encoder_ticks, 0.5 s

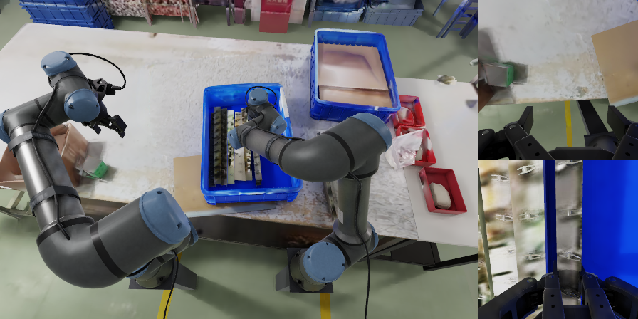R joints -57 -116 -102 -52 90 28, 571 -98 50, 0 0 -100, 6 -100 0, 21. L joints -54 -77 -100 -93 90 44, 398 430 346, 0 0 -100, -17 -99 0, 87. Camera -125 -50 1085, 50 2 -87, 2 -100 -1
1395,724,886,1461,3073,2370,21,1429,1172,910,992,3075,2554,87

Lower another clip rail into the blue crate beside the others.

1395,722,883,1468,3073,2370,36,1429,1172,910,992,3075,2554,87
